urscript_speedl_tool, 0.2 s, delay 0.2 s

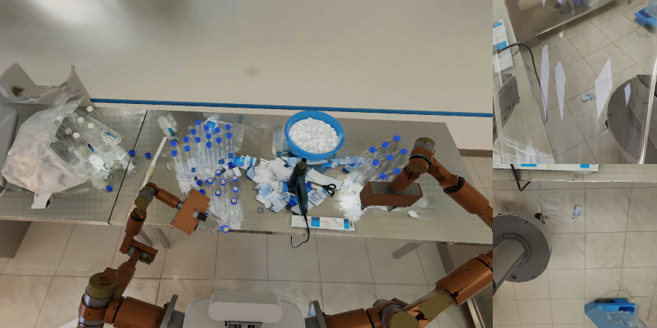R 464 898 420, 2 100 4, 100 -2 -4, 84. L -114 1062 419, 81 49 -31, -45 21 -86, 52. Camera 1304, 1 83 56, 100 -1 0

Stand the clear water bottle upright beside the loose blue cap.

speedl(in_tool([0.000, 0.000, 0.000, 0.00, 0.00, 0.00]), a=5) # right
rq_move(0) # right
speedl(in_tool([0.001, -0.002, 0.005, 0.13, 0.67, -0.04]), a=5) # left
rq_move(114) # left
